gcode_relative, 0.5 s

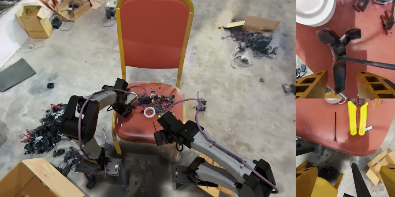R 152 -91 111, 34 14 -93, 39 -92 0, 94. L 293 153 30, 17 -13 -98, -55 -83 2, 40. Camera -159 -8 932, 52 4 -85, 10 -99 2

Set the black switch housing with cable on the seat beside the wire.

T1 G91 G1 X0.0 Y0.0 Z0.0 A0.0 B0.0 C0.0 S94.4
T2 G91 G1 X-3.6 Y0.0 Z5.9 A0.2 B0.0 C0.1 S0.0
